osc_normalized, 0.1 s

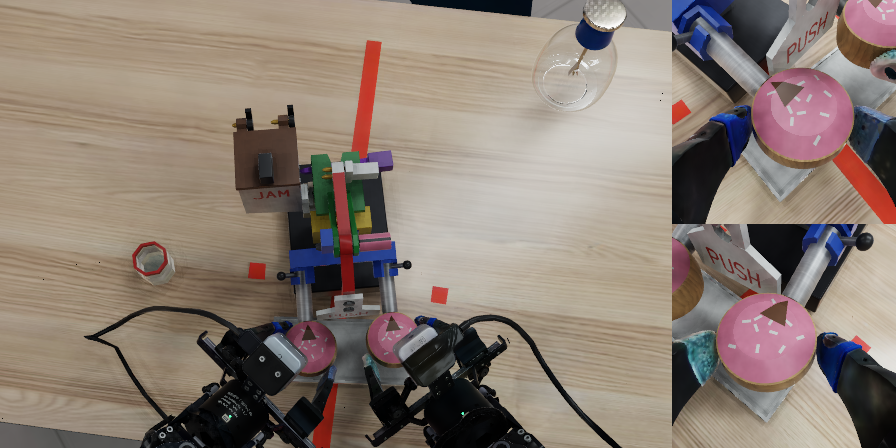R 218 -69 63, 63 55 -55, 68 -73 4, 60. L 198 21 62, 70 -51 -51, -60 -80 -3, 60. Camera 60 -25 895, 32 4 -95, 12 -99 0

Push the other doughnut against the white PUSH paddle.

[0.025, 0.005, 0.005, 0.015, -0.011, 0.008, -0.27, 0.024, 0.007, 0.002, -0.013, -0.009, -0.005, -0.26]
